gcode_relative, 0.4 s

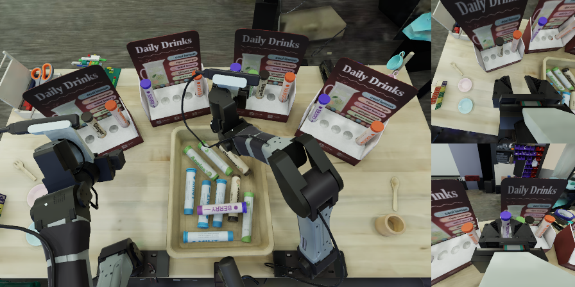R 546 -50 176, 97 -21 -13, -21 -98 4, 26. L 268 319 184, 70 10 -71, 14 -99 0, 49. Camera -13 3 844, 43 1 -90, 0 -100 -2

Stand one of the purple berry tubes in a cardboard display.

T1 G91 G1 X8.7 Y-1.3 Z-4.4 A-0.1 B-1.0 C0.1 S9.2
T2 G91 G1 X0.0 Y0.0 Z0.0 A0.0 B0.0 C0.0 S50.3
